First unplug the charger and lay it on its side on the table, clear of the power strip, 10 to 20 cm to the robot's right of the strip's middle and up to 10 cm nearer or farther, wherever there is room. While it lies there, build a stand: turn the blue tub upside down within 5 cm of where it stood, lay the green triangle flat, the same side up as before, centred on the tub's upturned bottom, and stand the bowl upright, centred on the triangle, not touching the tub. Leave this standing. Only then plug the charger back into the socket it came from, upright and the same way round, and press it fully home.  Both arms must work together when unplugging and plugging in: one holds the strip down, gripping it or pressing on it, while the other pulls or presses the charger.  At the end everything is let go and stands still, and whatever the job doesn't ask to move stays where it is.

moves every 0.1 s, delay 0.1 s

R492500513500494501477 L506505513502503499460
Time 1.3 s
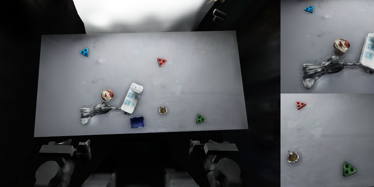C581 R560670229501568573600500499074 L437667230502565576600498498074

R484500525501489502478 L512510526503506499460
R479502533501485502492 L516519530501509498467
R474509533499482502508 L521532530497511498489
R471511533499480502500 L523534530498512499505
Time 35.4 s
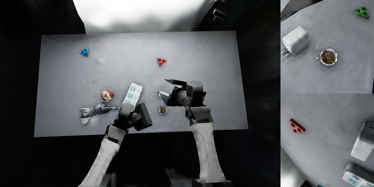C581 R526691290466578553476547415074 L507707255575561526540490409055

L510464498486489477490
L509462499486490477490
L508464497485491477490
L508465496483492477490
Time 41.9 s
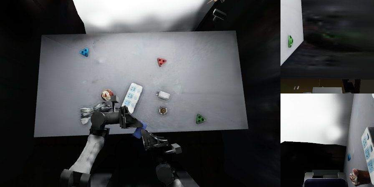C581 R500684239475500597501600500074 L502684244600500509500400500055

R492500496500497500500
R495500498
R497500500
R498500500
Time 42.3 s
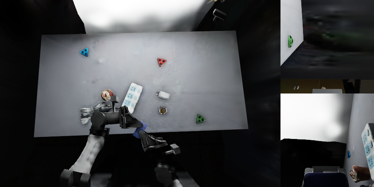C581 R498684238473500596501600500074 L502684244600500509500400500055

R498500500
R498500500
R498500500
R498500500
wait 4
R499500500500500500474
R499500500500500500474
R499500500500500500489
R499501501500500500492
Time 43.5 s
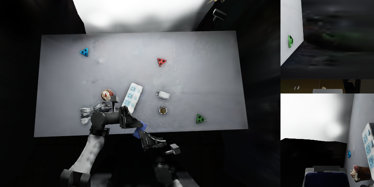C581 R498684238473500596501600500057 L502684244600500509500400500055

R499501501500500500492
R499501500500500500492
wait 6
L500500500500500500519
L500500500500500500519
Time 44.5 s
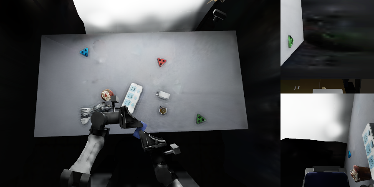C581 R498684238473499596501600501056 L502684244600500509500400500055

L501500500500500500518
R501500502
R502499502 L491500506500497500500
R502499502 L482500511500495500500
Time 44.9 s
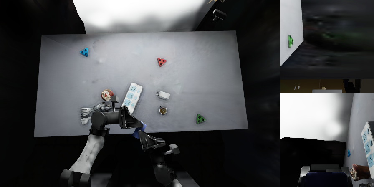C581 R497684238472500596501600500056 L501684244600500509500400500074

R502498502 L476500515500493500500
R501498501 L471501517500492500500
R496503506499500493490 L478489514507491501500
R492509512497500485490 L485477511514491502500
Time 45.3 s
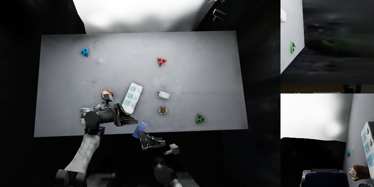C581 R497685238472501596502600499056 L494684248599500516500400500074

R490511516497500479490 L489477512520490505500
R490508516499500477490 L488486516522488508500
R491507515500499476490 L485498522523486510500
R493509514499499475490 L483504525525485512500
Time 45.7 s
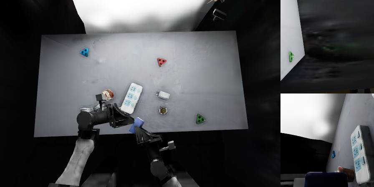C581 R494690243473513595525597494056 L491676250597502524506401486074

R495511512498498474490 L482503525526485514500
R496513511498498474490 L481499524527485515500
R498512510498498474490 L479498523528486517500
R499513509497498474490 L478500522527487518500
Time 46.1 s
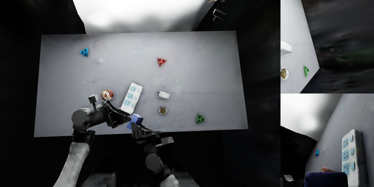C581 R492694247474524594549586491056 L486677254593509537521407470074

R500512508497497474490 L476503521525488520500
R500512507497496475490 L474504520524489521500
R501512506497495475490 L472502519524490522500
R502512504496495475490 L471500518524491523500
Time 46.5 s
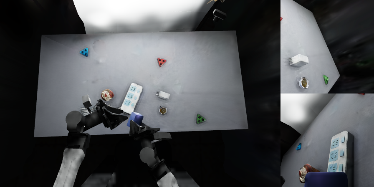C581 R492699249478536590570570489056 L480679257586518547540418459074

R504512503496494475490 L470499516524492524500
R504511503496494475490 L469498515523493525500
R506511502496494475490 L467499513522494526500
R506512501495493475490 L466499512521495527500
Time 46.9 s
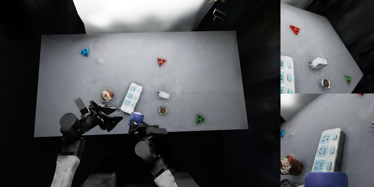C581 R493703249481547586585552490056 L473680257579527554556434451074

R508512499495492476490 L465499510520497528500
R508511499495492476490 L465498508520498528500
R509510498494492476490 L464497506519499528500
R509510498494491476490 L463497504517500529500
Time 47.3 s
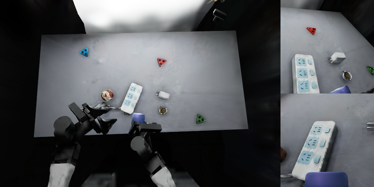C581 R495708247488559580596526495056 L464681255570539560572459444074

R509515498494492479490 L463498501515501529500
R509519498494493482490 L464497502515502528500
R507517497495495486490 L471495505513502522500
R505516497496497490490 L476500507510502518500
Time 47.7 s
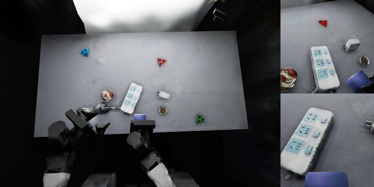C581 R498714246493567574600508502056 L456681251561549562577481439074

R503513499498499493490 L480504506506501515500
R502512499498500495490 L482507505504501513500
R503512499498500495490 L483506505503501512500
R502510499498500496490 L484505506503501510500
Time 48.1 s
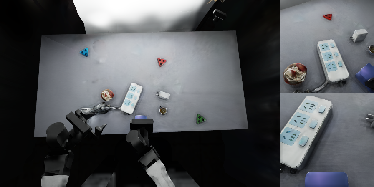C581 R498718245495570572600504503056 L452684250557554562577491437074

R502506500499500497490 L487502507503500508500
R502506500499500497490 L488501508503500507500
R502507499499500497490 L488503506502500507500
R502509499498500496490 L488503506502500507500
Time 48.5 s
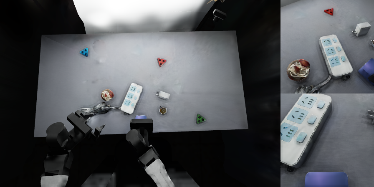C581 R499720245496570571600503503056 L451685250556556562577494436074

R502508499499501497490 L488502506502500506500
R502505500 L490501507502499505500
R502503499 L491500507501499504500
R502503499 L492500507501499503500
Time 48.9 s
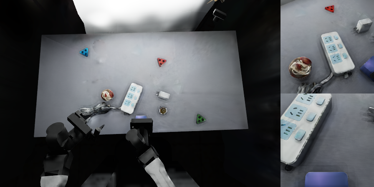C581 R499721245496571570600502503056 L450686250554557561576497435074

R502503499 L493499507502499503500
R502503499 L493499508502499503500
R501503499 L494500507
R501503500 L496501505
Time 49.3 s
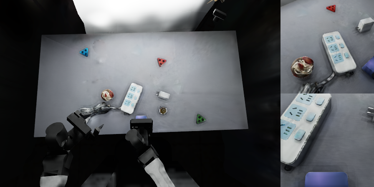C581 R499721245497571571600501502056 L449685251553557563577499436074

R501503500 L498505503
R501503499 L499506501
R501503499 L500506501
R501502498 L500504501
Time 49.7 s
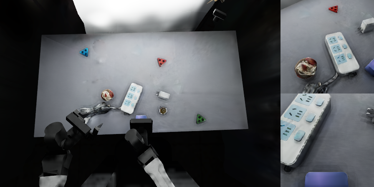C581 R499721245498571571600501502056 L448685251552558563577500436074

R501502499 L500502501
R501502499
R501502498
R501502499
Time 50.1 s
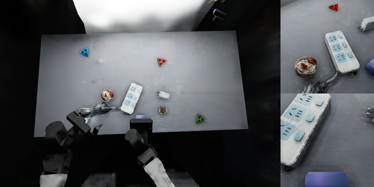C581 R499721245498571571600501502056 L448686252552558563577500436074

R501502499
R501502499
R501502498
R501502499
R501502498
R501502498
R501502498
R501502498
R500502498
R501502498
R500495500500499501490
R499488501502499502490
R498488500502499502519
R498488500502499502519
R498488501502499502514
R497487502503500502500
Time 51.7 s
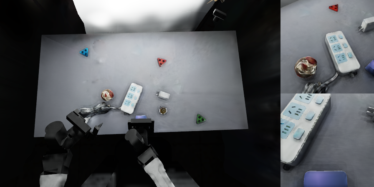C581 R499722245498571570600500502075 L448686252552558563577500436074

R495468504506500505500
R494449507510500508500
R504440512511500509500
R515440515511501508500
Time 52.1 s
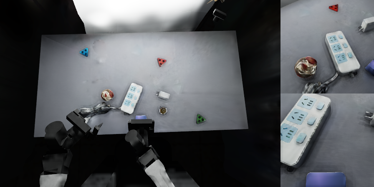C581 R498713246495568574600504503074 L448686252552558563577500436074

R530462515505502503500
R541482514500502499500
R544494511497501496500
R529494507498500497500
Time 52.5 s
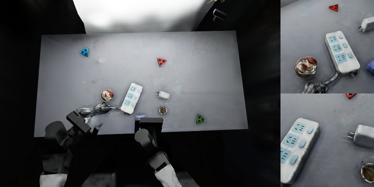C581 R510706251498567574600505499074 L448686252552558563577500436074

R528492506499499498500
R532490506499499499500
R541490507498500498500
R533490506
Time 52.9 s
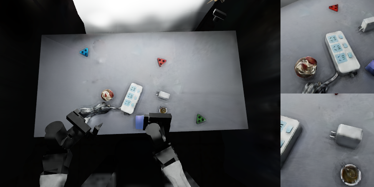C581 R521707252501571571600502497074 L448686252552558563577500436074

R530491504499499499500
R533491502498499499500
R541491501497500498500
R531490502
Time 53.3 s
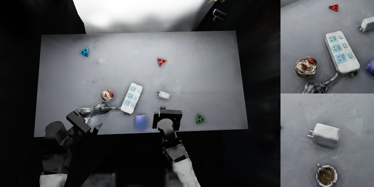C581 R533709253504575566600500495074 L448686252552558563577500436074

R530490501500499499500
R533490499499499500500
R541491497497500499500
R532491499
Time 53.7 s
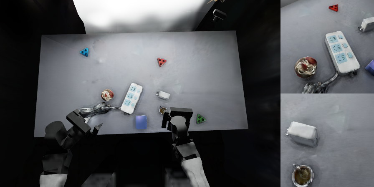C581 R545709252506578562600498492074 L448686252552558563577500436074

R529491498500499500500
R531490496499499500500
R540491493498500500500
R531491496
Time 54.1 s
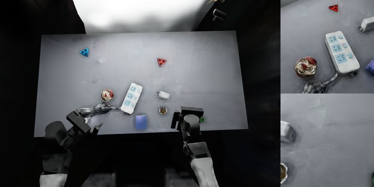C581 R556710250508582557599497490074 L448686252552558563577500436074

R530491495500499500500
R531492491499498501500
R536493488498499501500
R530492491
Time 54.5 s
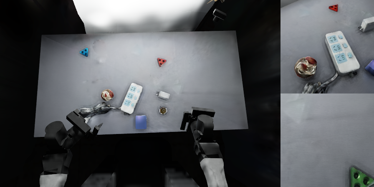C581 R568711247508584553599498488074 L448686252552558563577500436074

R522495492499498501500
R516498493498498501500
R516500493498499501500
R515500496
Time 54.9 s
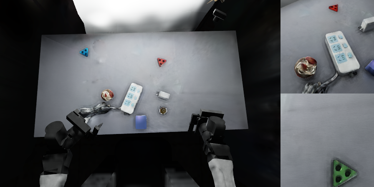C581 R574712243507587549599499488074 L448686252552558563577500436074

R513501497499499501500
R511503496
R508502498
R507503498499500500500
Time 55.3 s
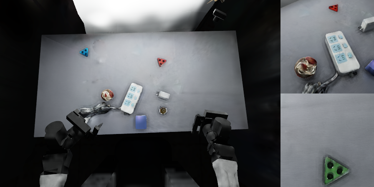C581 R577712242506587548599499488074 L448686252552558563577500436074

R508505497498500501500
R509506496
R510506496
R507505498
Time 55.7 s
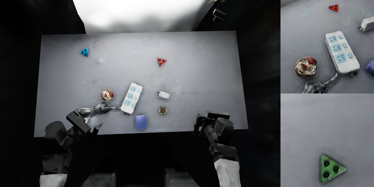C581 R579713241506588547599500488074 L448686252552558563577500436074

R504505498
R503504500
R502504500
R503504500
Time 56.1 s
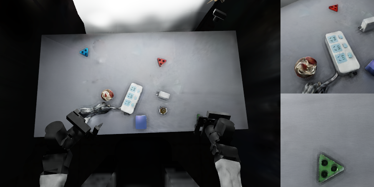C581 R580713241505588547599500488074 L448686252552558563577500436074

R503504500
R503503500
R502502500
hold
hold
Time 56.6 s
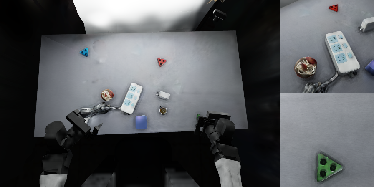C581 R580714240505588546599500488074 L448686252552558563577500436074

hold
hold
hold
R504505514501501500500
R508509526503501499500
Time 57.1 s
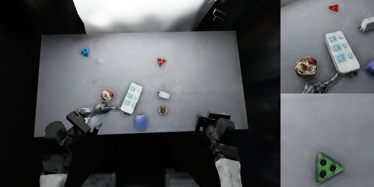C581 R580715241505588547599500488074 L448686252552558563577500436074

R510509532504501499500
R510499533507501498500
R509493530507501498500
R507493525506501499500
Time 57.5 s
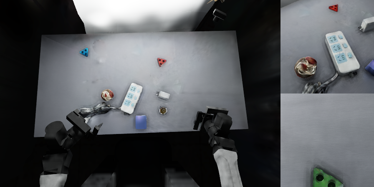C581 R582721247506588547599500488074 L448686252552558563577500436074

R505498517503501499500
R504500512501501500500
R503496511
R503494511
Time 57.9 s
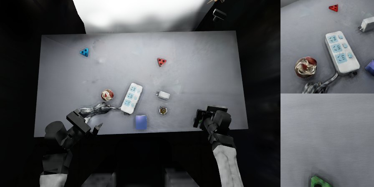C581 R583725249506589546599500487074 L448686252552558563577500436074

R503494511502500499500
R502496510
R502498509501500500500
R502499509
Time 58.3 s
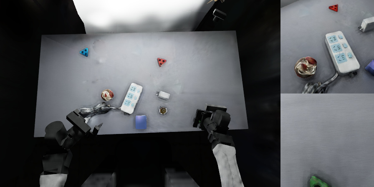C581 R583725248505589545599500487074 L448686252552558563577500436074

R502500509501500500500
R502500509
R502500509
R502500509
R502500509
R502500509
R502499509
R502500509
R502500509
R502500509501500500466
R502500509501500500466
R501500508500500500480
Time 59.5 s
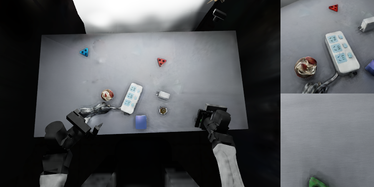C581 R583725249505589546599500488045 L448686252552558563577500436074

R500500506
R500500505
R500500503
R500500503501501500506
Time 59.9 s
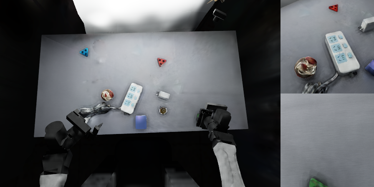C581 R584725250505589545599500488045 L448686252552558563577500436074

R500500503
R500500503
R499500503
R500500503
R500500503
R500482507505500498500
R501465511510500497500
R489457515511500498500
R477449518512500498500
R465455519510501499500
R457464518507502500500
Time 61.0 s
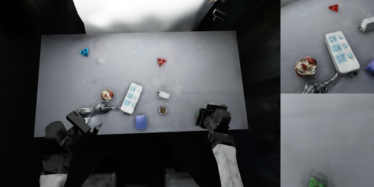C581 R578720253504586550600501490045 L448686252552558563577500436074

R457472514504503501500
R459477510503505501500
R460479510502505500500
R460483508501505500500
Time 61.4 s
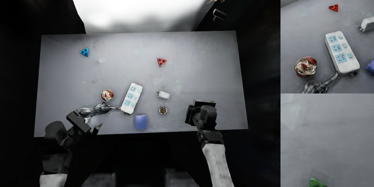C581 R563716256502587550600503492045 L448686252552558563577500436074

R459487507501505500500
R459491504501505500500
R459492502500505500500
R459490501500505500500
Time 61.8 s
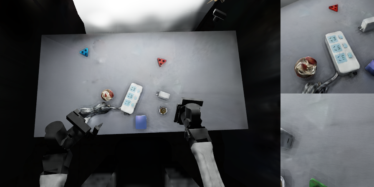C581 R549716256501588548600503492045 L448686252552558563577500436074

R458488501501506500500
R459488501502506500500
R459487499503505500500
R459486497503505499500
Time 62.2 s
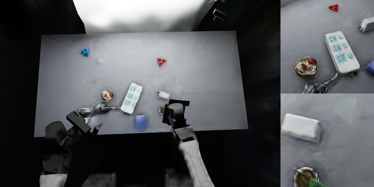C581 R534716255500589546600504492045 L448686252552558563577500436074

R459485496503505499500
R459484496503505500500
R459485494504505500500
R460485493504505500500
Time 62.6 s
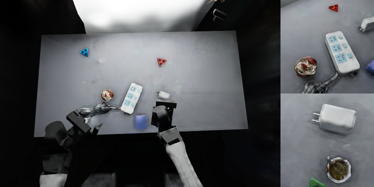C581 R520715252501589546600503492045 L448686252552558563577500436074

R460485491504505500500
R461485491504505500500
R464485491504505501500
R474486495504505501500
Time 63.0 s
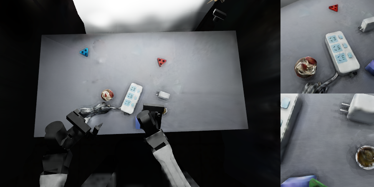C581 R507713247501589546600503492045 L448686252552558563577500436074

R479487496504505500500
R482487496504505500500
R487488498504504500500
R492490499504503500500
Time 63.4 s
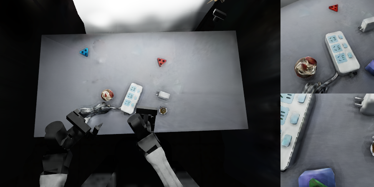C581 R501713245501588547600504491045 L448686252552558563577500436074

R497492501503503500500
R499496502502503499500
R499500501501503498500
R499499501501502498500
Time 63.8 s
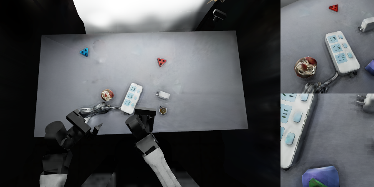C581 R501714245502589546599503490045 L448686252552558563577500436074

R498497501
R498495501502502499500
R498495501
R498497501
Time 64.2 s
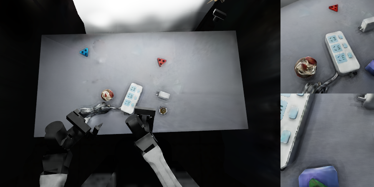C581 R501716245503589545599502490045 L448686252552558563577500436074

R498498501501502499500
R498499500
R498499500
hold
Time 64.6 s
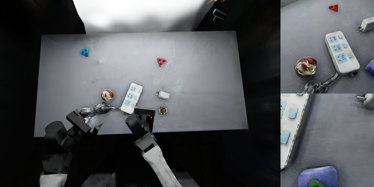C581 R501716245503589545599501490045 L448686252552558563577500436074

R498499500
R498499500
hold
hold
R498499499
